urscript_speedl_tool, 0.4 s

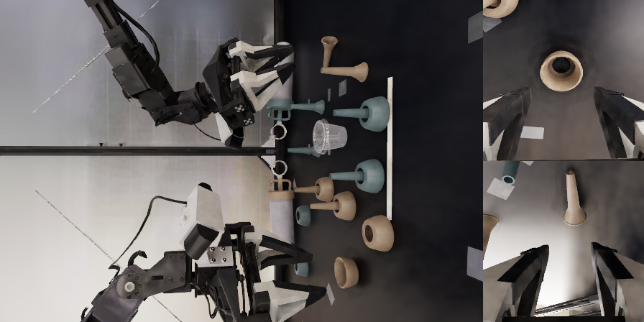R -470 130 139, 42 86 29, -60 2 80, 32. L -390 139 -147, 0 100 0, 87 0 -50, 47. Camera 198, -99 14 -2, 14 99 0

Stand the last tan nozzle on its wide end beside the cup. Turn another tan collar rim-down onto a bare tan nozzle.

speedl(in_tool([0.012, 0.001, 0.029, -0.09, 0.01, -0.12]), a=5) # right
rq_move(113) # right
speedl(in_tool([0.000, 0.000, 0.000, 0.00, 0.00, 0.00]), a=5) # left
rq_move(44) # left
